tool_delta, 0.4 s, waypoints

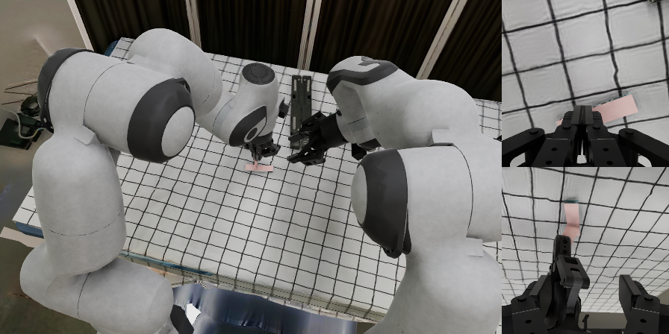R 107 935 598, -71 71 6, -10 -1 -100, 52. L 17 1030 637, 0 100 1, 88 0 -47, 1. Camera 1087, 0 86 50, 100 0 0

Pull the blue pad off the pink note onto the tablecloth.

R501489531501500499501 L495500447500498500499
